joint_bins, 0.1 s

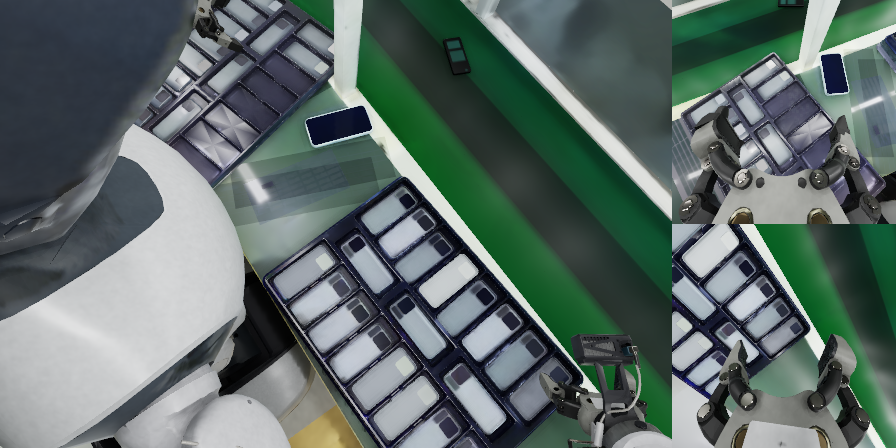R joints -55 -17 69 -82 -26 -57 56, 456 -464 198, 37 33 -87, 82 -56 14, 105. L joints 102 -69 -137 -112 33 -49 -66, 352 454 198, 75 -30 -59, -37 -93 0, 121. Camera 157 -210 889, 16 25 -96, 83 -56 0

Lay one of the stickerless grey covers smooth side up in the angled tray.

161 130 88 130 123 128 118 219 128 128 128 128 128 128 128 255
